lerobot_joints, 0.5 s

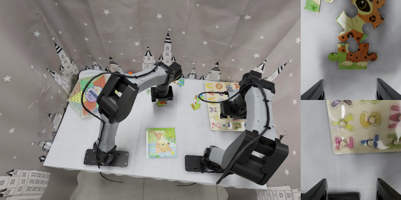R joints -21 74 60 -75 1 -21, 189 -304 132, 1 -2 -100, 0 -100 2, 54. L joints -39 116 87 -60 0 -47, 294 -9 50, 1 -1 -100, 14 -99 1, 55. Camera -120 20 827, 47 3 -88, 6 -100 0
{"right_j1.pos": -20.8, "right_j2.pos": 74.5, "right_j3.pos": 60.2, "right_j4.pos": -75.3, "right_j5.pos": 0.8, "right_j6.pos": -20.6, "right_grip.pos": 55, "left_j1.pos": -39.3, "left_j2.pos": 115.7, "left_j3.pos": 86.5, "left_j4.pos": -60.4, "left_j5.pos": -0.1, "left_j6.pos": -47.2, "left_grip.pos": 57}

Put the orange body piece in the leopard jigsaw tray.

{"right_j1.pos": -21.8, "right_j2.pos": 75.3, "right_j3.pos": 61.4, "right_j4.pos": -76.2, "right_j5.pos": 0.0, "right_j6.pos": -21.9, "right_grip.pos": 56, "left_j1.pos": -39.9, "left_j2.pos": 117.1, "left_j3.pos": 85.3, "left_j4.pos": -59.1, "left_j5.pos": 0.0, "left_j6.pos": -48.5, "left_grip.pos": 56}
